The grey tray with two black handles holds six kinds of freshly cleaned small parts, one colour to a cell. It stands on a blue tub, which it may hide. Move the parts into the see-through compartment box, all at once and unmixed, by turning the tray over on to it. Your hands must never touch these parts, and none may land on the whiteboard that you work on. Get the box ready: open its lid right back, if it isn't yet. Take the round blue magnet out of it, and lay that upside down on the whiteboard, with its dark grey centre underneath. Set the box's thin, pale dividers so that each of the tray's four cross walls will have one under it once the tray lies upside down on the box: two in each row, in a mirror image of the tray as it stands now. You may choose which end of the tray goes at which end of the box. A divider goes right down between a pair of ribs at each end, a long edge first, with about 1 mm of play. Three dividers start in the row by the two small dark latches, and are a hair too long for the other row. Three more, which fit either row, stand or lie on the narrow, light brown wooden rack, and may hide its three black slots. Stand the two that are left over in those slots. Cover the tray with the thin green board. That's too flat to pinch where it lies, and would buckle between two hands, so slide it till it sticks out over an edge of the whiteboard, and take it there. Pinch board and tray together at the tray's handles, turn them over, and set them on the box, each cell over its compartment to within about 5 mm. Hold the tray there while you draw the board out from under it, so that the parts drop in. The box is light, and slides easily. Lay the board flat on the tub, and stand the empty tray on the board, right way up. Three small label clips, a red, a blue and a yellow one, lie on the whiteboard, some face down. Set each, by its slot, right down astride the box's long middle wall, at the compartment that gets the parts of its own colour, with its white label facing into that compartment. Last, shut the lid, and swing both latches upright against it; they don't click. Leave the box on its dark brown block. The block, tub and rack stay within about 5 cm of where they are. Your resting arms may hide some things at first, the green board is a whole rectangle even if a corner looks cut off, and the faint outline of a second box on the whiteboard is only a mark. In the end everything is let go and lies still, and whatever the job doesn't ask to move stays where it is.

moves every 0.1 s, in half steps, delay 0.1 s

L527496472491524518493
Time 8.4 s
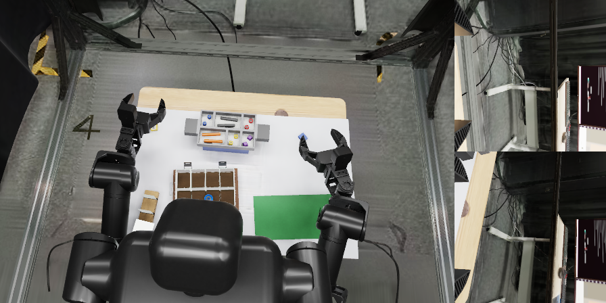C572 R576777361478527594597500523094e562772224 L440781395519528594598500480095e417775255

L554494446481548538493
L561480437482558544488
L565478438484560542491
L561480437486560544488
L563480436488562543491
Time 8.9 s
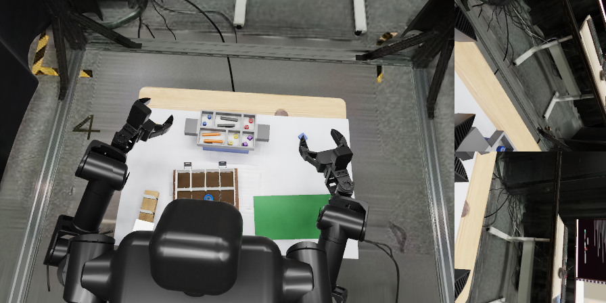C572 R576777361478527594597500523094e562772224 L453780380544553573575522438083e396766264

L561482439490562543488
L557482439494562542491
L551484441499564543488
L551486439501564543491
L547490439501562543488
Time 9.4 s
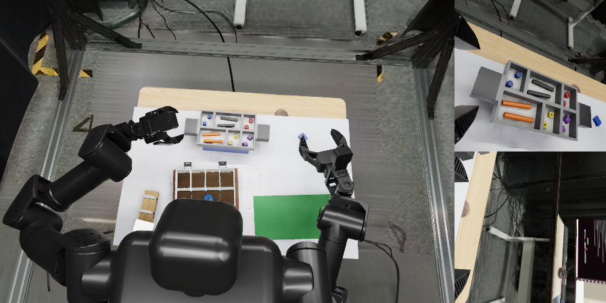C572 R576777361478527594597500523094e562772224 L468777363551577539518535408067e380744284

L546490437501562543492
L542494436501562545488
L542498436501564543491
L539508433498564539490
L535514430498564539493
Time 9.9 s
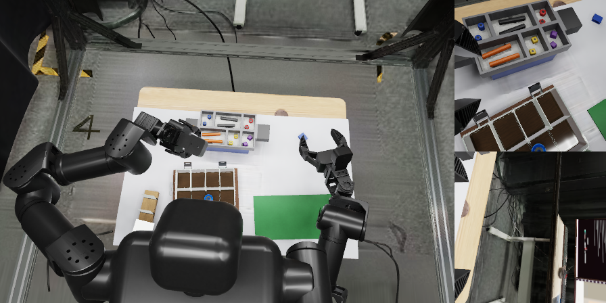C572 R576777361478527594597500523094e562772224 L479777345532594512452527417052e385729302

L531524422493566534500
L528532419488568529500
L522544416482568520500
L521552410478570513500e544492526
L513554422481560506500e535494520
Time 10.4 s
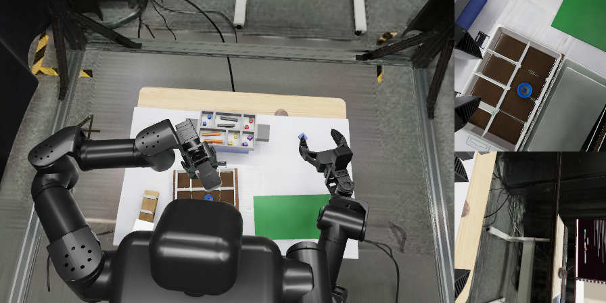C572 R576777361478527594597500523094e562772224 L487785322508599488407503462046e397725312

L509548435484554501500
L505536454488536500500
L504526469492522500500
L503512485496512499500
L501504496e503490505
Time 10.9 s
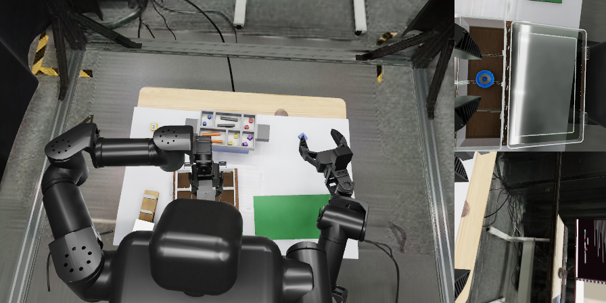C572 R576777361478527594597500523094e562772224 L489794309500597476400500498046e403726315

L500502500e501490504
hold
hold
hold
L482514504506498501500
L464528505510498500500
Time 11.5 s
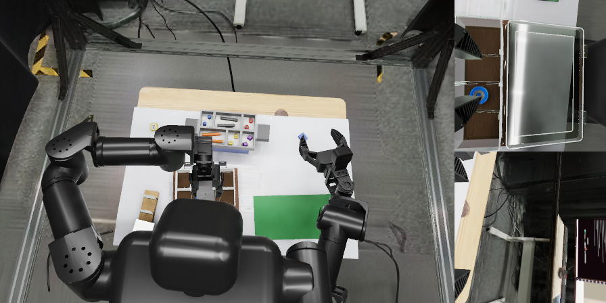C572 R576777361478527594597500523094e562772224 L489795309500597475400500499046e404725315

Re532488487 L459534500508500500500
Re540484486 L467534497506502501500
R500506498 L483532495
R498506498 L493534495
Re523490491 L498536498
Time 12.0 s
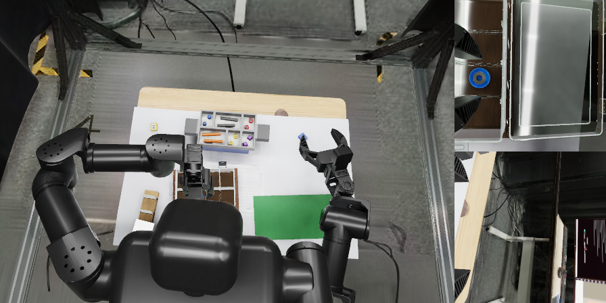C572 R576777361478527594597500523094e567770222 L481803310500599483400500499046e397726312

Re531486490 L499536496
R500504498 L501520496500500500469
R498504498 L500506498500500500469
L502500500500500500476
L502500498500500500488
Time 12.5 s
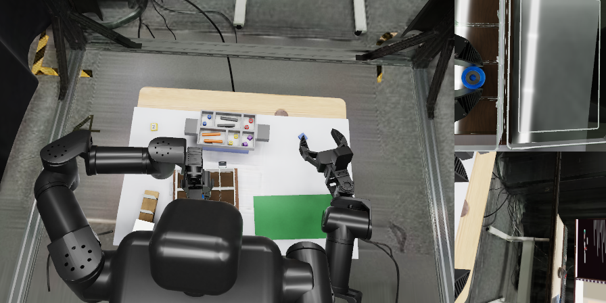C572 R576777361478527594597500523094e571768221 L481808310500599483400500499028e398728312

L500500498500500500488
L500500498500500500488
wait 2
L500476498
L500450498
L505424505501500496490
Re518492496 L509412504500500492490
Re522490496 L535418509497498464490
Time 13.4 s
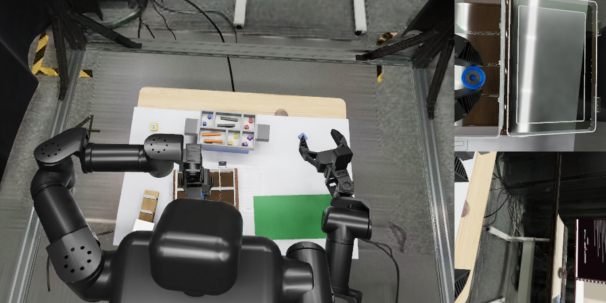C572 R576777361478527594597500523094e572768220 L481798309502598482400501498028e395725311

L560430512495498438490
R478480472500470500491 L562436514494496432490
R457458441500442500491 L563436510492498430490
R463452430502436500482 L564438512490498431490
R457458431505436503485 L562440512490496431490
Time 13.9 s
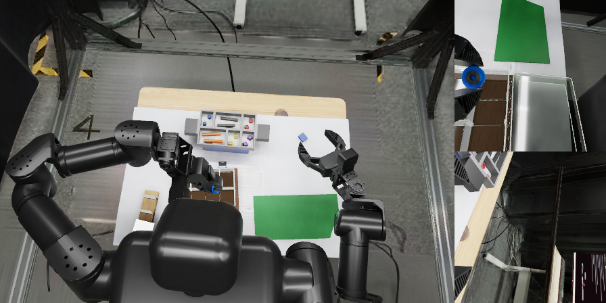C572 R568771353452526584587501550087e581762218 L498779311555581477417555496028e385724304

R452464432512438510477 L562440512490496431490
R444466434520442516483 L560442512490496431490
R434468436522450530477 L562442514490496431490
R428466435521454541484 L561442510490498431490
R429458431512458549490 L564440512490498431490e558578492
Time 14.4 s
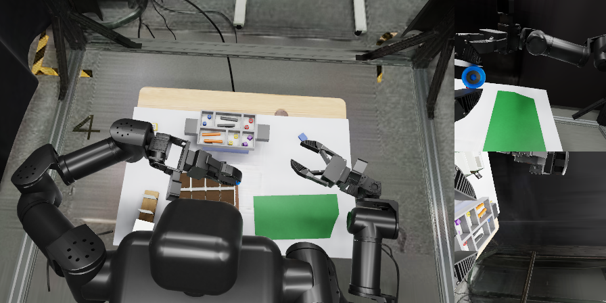C572 R552761335412503548548501588058e587759220 L515761314593527474469594489028e386734300

R432446428503462553500 L564442512490498431490e574584491
R442446434498468549500 L555448511490496439490
R449450441495474544500 L547456511491496447490
R463464459496482529500 L533468510494498462490
R476478470498488519500 L524480507495500476490
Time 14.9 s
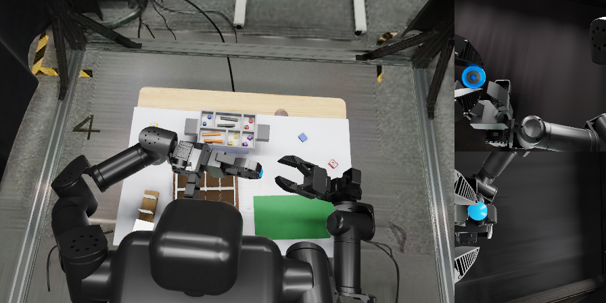C572 R538748318410463522518514597051e579764219 L529747315593472475524595482028e402750299

R489488484498494511500 L510490508498498490490
R495496495 L504498501
hold
hold
hold
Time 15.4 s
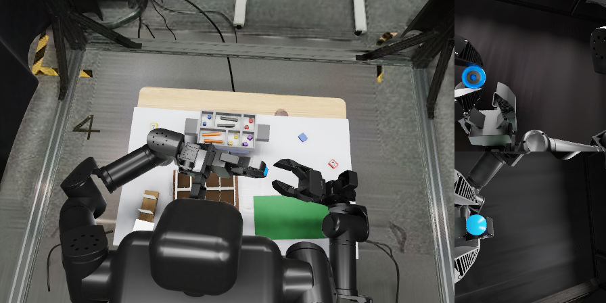C572 R536746316412457519513516598051e577764218 L531745316591465476531593481028e407753299

hold
R486490501
R472484504
R466482505502498500500
R468482504
R482488502502498500464
R494496499500498500464
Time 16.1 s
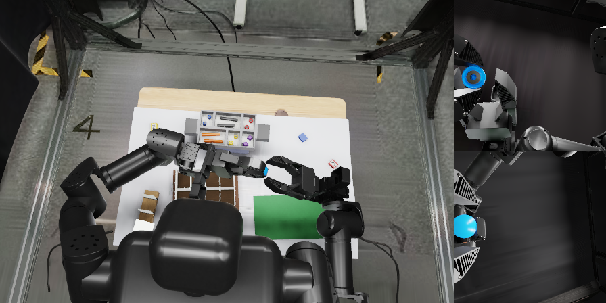C572 R530742317412457518512516598048e577765219 L531745316591465476531593481028e407753299

R498500500500500500472
R498500500500500500488
R500500500500500500488
R500500498500500500488
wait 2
L500500502500500500523
L500500502500500500523
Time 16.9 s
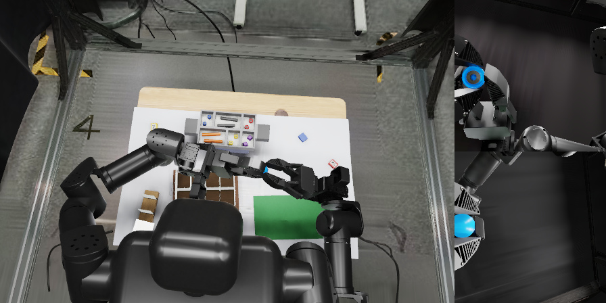C572 R529742317412457518512516598028e576765219 L531745316591465476531593481029e406753299

L500500500500500500519
L500498498500502498508
hold
hold
hold
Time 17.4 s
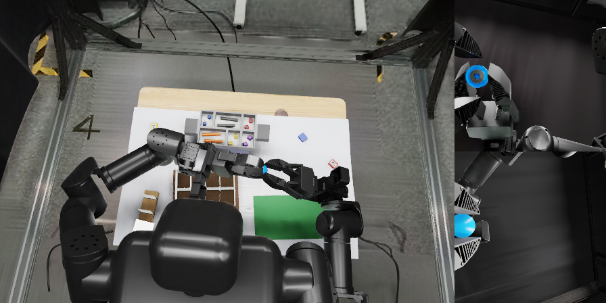C572 R529742317412457518512516598028e576765219 L531745317591465477531593481049e407753299

L499498496
L472510504500500502500
L445522509501500504500
R525540513498500478490 L418546496508502527505
R552580526495502454490 L405560476512506551505
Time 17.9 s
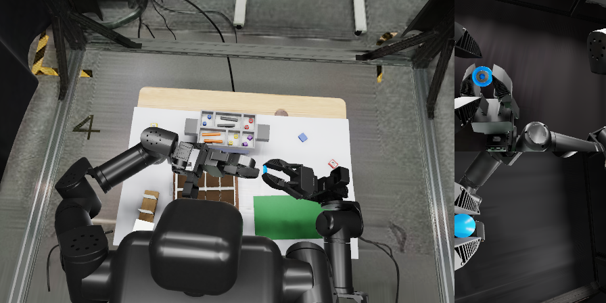C572 R529744317410459518512516598028e578764219 L524749317592470476526595481050e401750298

R571594537495506446490 L395560464516508558508
R570592535496504448490 L396560458516510560506
R570592533494504448490 L395562456517510562509
R570592535496504448490 L396560458517510562507
R570592535496504448490 L397560458516510560509
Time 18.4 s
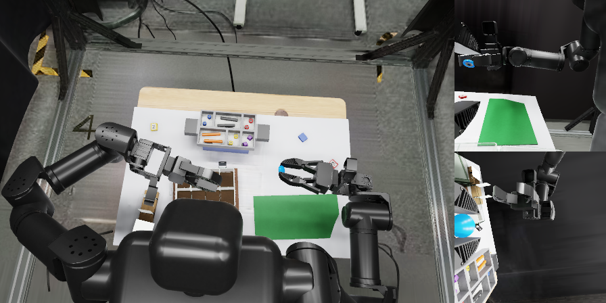C572 R546768324402506521522513597028e591757226 L497767309591526469471596495060e378733291

R568592533494504448490 L396560460516508560506
R568592533494504448490 L396560460516508560509
R568590531496502448490 L396558458514510560506
R568590531496502448490 L397558458514510560505
R568592531494504448490 L397560458516508560500
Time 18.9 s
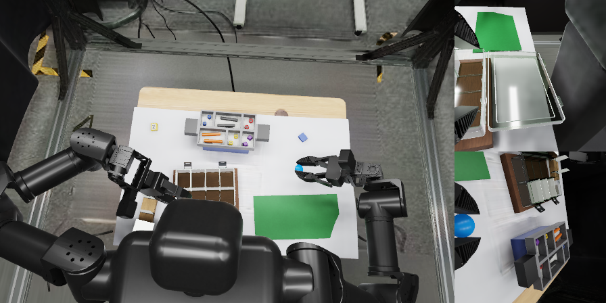C572 R564793332418552523529504596028e601751233 L469784299559575470424564511071e367721284

R548580523495502464490 L397558456514508560500
R528566515498500480490 L397558456514508560500
R512548508498502490490 L410552461513508553500e494512481
R503532504 L423546461509508545500e499520486
R500514502500500500519 L449532470504504532500
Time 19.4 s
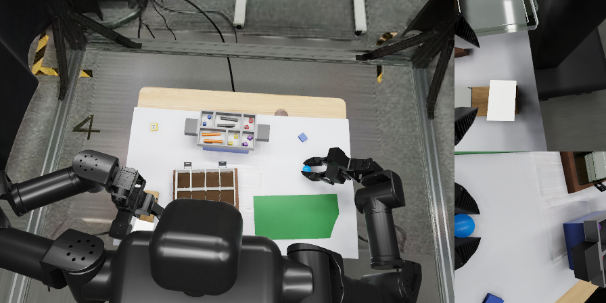C572 R572811336433571522531500595028e603749238 L442799291509598481404513523072e363718278

R500504502500500500519 L469520476502504520500
R506478501500500500516 L485510487502502510500
R512454498502500500507 L496502491
R514448499
R512456498
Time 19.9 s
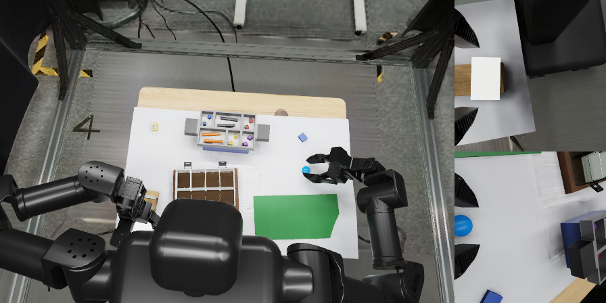C572 R574806336433571522531500595045e604748238 L436803288496599484403500524072e363721277

R508468498
R506478501
R502490500
R502494502
hold
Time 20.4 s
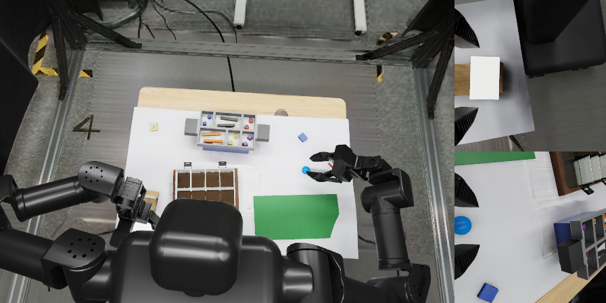C572 R575801336433571522531500595045e605745236 L436803287496599484403500524072e363721277

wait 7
L497524496
L494550493500502500500
L496550489
L498540490
L501522496498500498478
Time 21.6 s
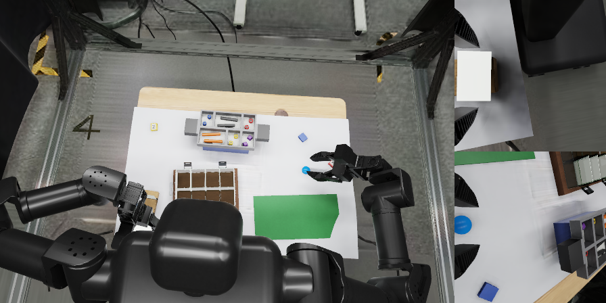C572 R575800336433571522531500595045e606745237 L435811286495599484403500525072e364723277

L504508497498500498478
L502502502500500500482
L502502502500500500491
R476460484512500508500 L502480502500500500491
R451420471526498515500 L502458502500500500491
